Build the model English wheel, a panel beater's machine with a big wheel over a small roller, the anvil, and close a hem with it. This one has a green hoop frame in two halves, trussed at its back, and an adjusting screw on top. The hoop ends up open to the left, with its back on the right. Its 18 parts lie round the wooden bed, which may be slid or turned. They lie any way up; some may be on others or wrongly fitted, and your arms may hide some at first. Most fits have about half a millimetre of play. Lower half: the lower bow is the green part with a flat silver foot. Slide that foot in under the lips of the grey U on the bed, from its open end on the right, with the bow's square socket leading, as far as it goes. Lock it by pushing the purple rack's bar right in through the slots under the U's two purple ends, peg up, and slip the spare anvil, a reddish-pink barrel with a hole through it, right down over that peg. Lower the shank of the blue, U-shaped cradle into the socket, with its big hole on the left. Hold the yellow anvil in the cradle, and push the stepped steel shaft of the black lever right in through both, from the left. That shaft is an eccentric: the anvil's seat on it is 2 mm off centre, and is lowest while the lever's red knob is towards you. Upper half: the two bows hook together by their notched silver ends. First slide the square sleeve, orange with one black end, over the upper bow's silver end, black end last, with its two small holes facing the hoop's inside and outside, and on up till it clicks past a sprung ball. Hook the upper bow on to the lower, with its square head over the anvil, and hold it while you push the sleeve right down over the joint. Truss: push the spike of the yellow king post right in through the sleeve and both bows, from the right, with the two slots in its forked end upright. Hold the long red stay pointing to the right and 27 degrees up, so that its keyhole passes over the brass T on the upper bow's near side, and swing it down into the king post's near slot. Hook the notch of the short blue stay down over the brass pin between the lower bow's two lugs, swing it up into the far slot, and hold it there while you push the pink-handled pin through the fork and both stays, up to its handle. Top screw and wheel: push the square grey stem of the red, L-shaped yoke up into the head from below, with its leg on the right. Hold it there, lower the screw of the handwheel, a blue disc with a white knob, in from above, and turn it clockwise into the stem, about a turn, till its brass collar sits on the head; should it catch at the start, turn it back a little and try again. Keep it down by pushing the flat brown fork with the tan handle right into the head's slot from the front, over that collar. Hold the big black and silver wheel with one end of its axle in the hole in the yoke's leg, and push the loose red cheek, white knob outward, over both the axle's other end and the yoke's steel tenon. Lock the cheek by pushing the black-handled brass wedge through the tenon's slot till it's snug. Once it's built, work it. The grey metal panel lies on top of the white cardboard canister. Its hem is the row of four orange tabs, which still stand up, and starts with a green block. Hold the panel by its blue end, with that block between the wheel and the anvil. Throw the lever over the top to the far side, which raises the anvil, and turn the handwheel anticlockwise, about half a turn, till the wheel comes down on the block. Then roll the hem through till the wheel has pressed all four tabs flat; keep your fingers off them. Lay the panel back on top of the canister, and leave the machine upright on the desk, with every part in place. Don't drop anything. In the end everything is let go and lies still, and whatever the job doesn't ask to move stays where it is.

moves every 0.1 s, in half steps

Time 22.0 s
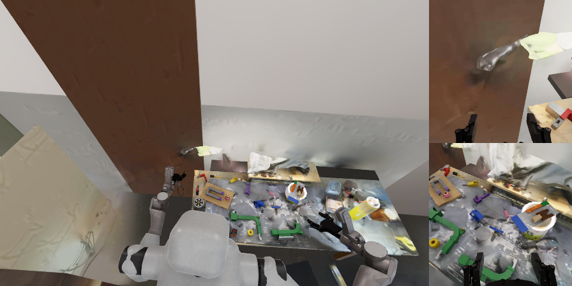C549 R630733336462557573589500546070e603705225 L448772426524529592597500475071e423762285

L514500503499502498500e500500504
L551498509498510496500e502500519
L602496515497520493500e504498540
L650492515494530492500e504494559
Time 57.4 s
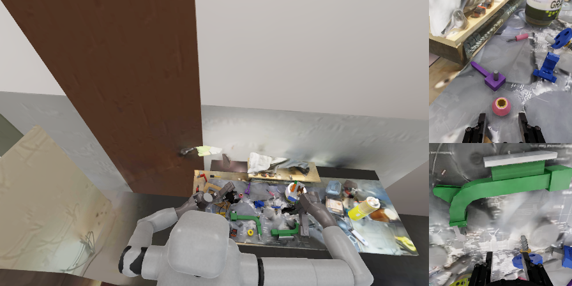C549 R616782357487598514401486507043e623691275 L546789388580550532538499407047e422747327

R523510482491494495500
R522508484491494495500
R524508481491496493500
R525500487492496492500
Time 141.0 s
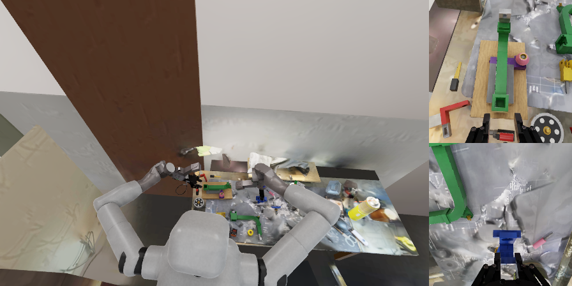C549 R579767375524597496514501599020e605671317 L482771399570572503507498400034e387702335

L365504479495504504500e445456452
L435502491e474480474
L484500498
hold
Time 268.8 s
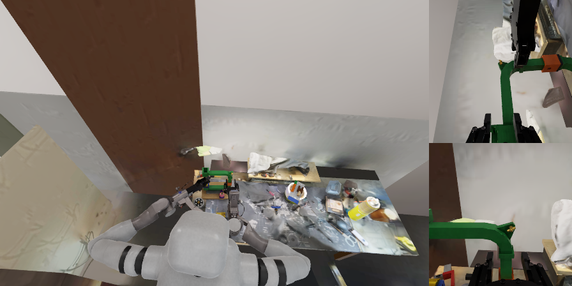C549 R531745394498500600600500502041e599743286 L499735389581502558496600502031e380734302

R500472500 L490490498501508502500
R501472502 L486490497502508504500
R501472502 L485492496502508504500
R500470500 L483492496502508504500
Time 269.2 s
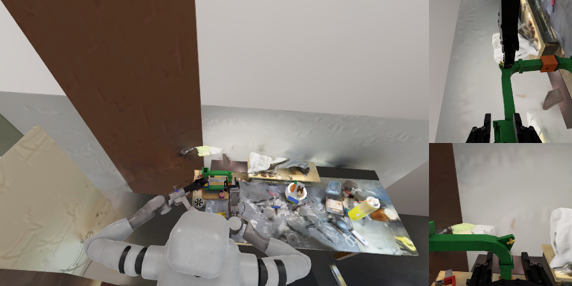C549 R531739394498500600600500502041e600742287 L496734387585504553494600502031e377730301

R500470500e496504495 L485492496500510504500
R501470502e496506495 L483492496500510504500
R500472500 L483492496500508504500
R499476498 L486492497501508502500
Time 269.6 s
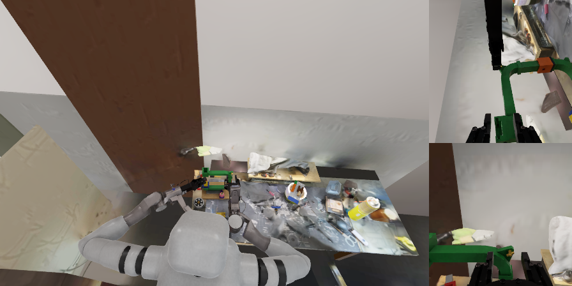C549 R531733394498500600600500502041e599742287 L494733386588507547491600502031e374725301

R500472500 L482492499499506503500
R500472500 L474494500497506503500
R500468500 L471494499498506505500
R500470500 L470494502497506503500
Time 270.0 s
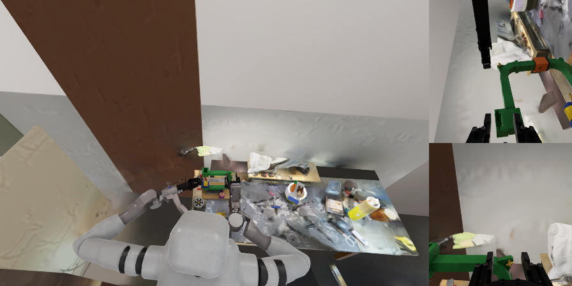C549 R531728394498500600600500502041e599742288 L489732385590510542489599500031e372721300

R500468500e489510500 L472494501497506503500
R498468501e487512499 L472494501497506503500
R500476500 L476494499497504503500
R500488500 L475496508496500502500
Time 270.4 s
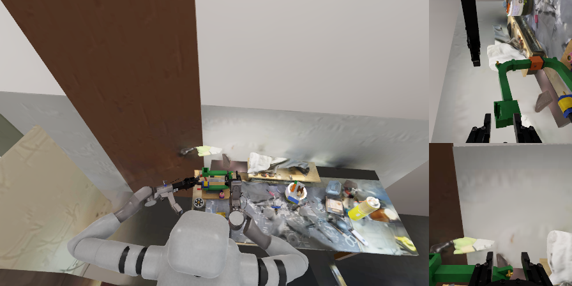C549 R531722394498500600600500502041e598743289 L484732385591513539487599497031e370717299

R500496500 L474498511495498498500
L475500513
L479502511495498498500
Re491510493 L481502510495498498500
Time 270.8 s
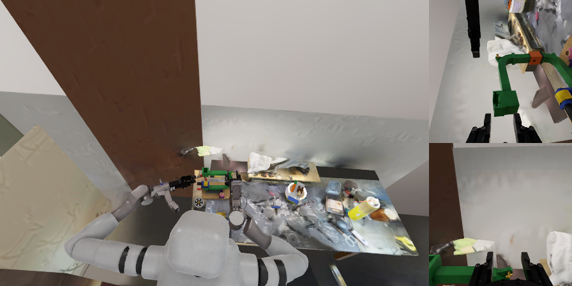C549 R531722394498500600600500502041e598743289 L479732387591512540489599494031e369715298

Re490512491 L482502508496498500500
L483500507495498498500
L485500506
L487500505
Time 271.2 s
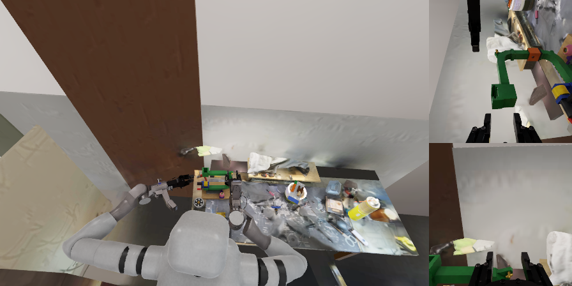C549 R531722394499500600600501501041e597745288 L476732389591513540490599491031e368713298

L497500508497498499500
L504500509497498497500
L508500508498498496500
L508500508
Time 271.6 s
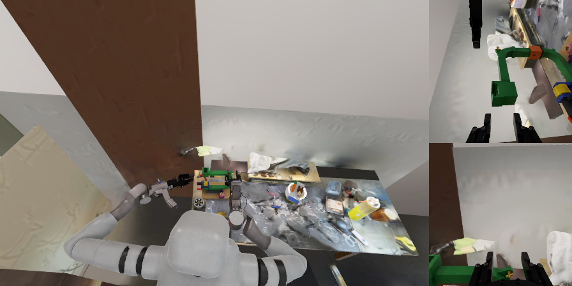C549 R531722394499500600600501501041e597745287 L476732390590512542492599490031e369715298

L507500506498498496500
Re492508492 L506500508
Re492508492 L508502508498498496500
L508502508
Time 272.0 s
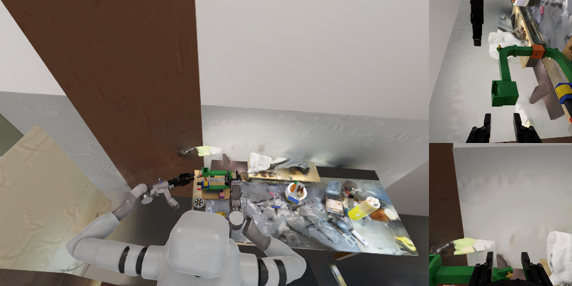C549 R531722394498500600600500502041e596746287 L477733392590510543494599489031e369717299

L509502507499498498500
L508500508499498498500
L507500506497498497500
L508500508
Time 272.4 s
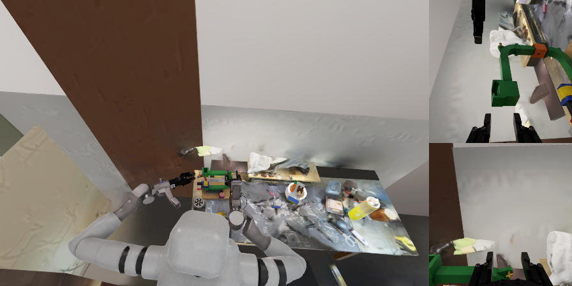C549 R531722394499500600600501501041e596746287 L478733393589510544495599487031e370718300

L506500504
hold
hold
hold
R491498499499496498500e504496505
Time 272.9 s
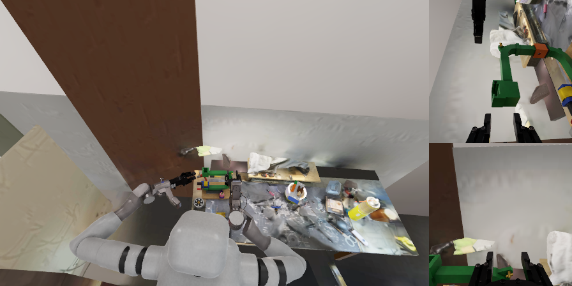C549 R530722394498500600600500502041e596745287 L479733394589510544496599487031e371719300

R466490501503486497500e512484519
R437484501506474493500e524468536
R418484496506464489500e535450546
R414490491506460484500e543434551
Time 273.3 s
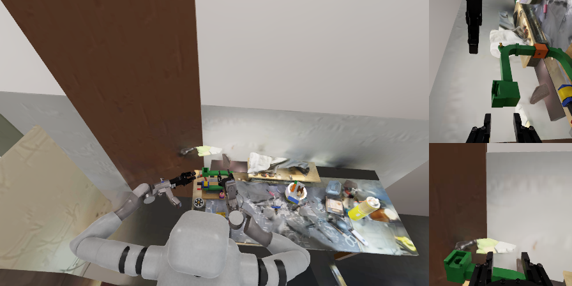C549 R516720393477498597597495523041e601738293 L479733394589510544496599487031e371719300

R421498488507460480500e545422550
R437508485504460479500e548414541
R461514486500466478500e547410528
R485520491500474478500e542412517
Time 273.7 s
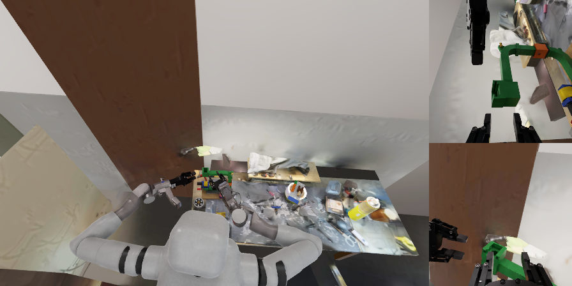C549 R503722389451503587586483549041e610722300 L479733394589510544496599487031e371719300

R502518495499480483500e535420505
R514518498496486486500e529432496
R520512500498490490500e521448493
R517504504499496494500e512470493
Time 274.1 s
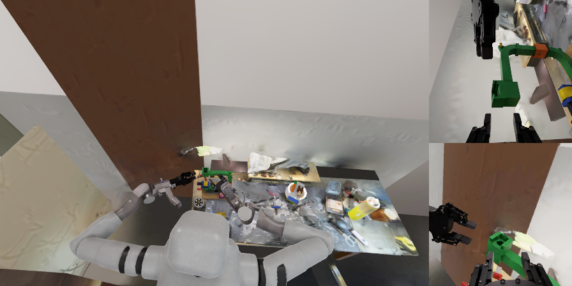C549 R505726387442509581578477558041e615710300 L479733394589510544496599487031e371719300

R511502506e506488498
R503500503
R503502501
hold
R503502503
R503502503
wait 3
R496508500497498497500e500498504
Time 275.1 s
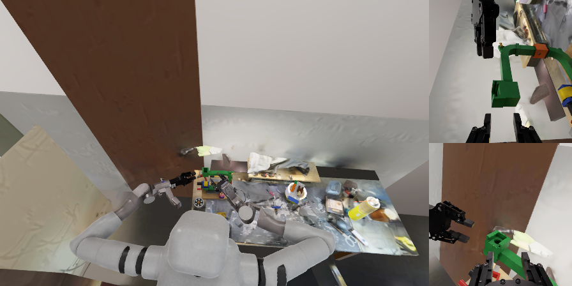C549 R505726388442510581578476558041e615709301 L479733394589510544496599487031e371719300

R471528493492488491500e494496518
R443554483488478481500e485492537
R425582473481468471500e475486554
R421604458475460463500e469476565
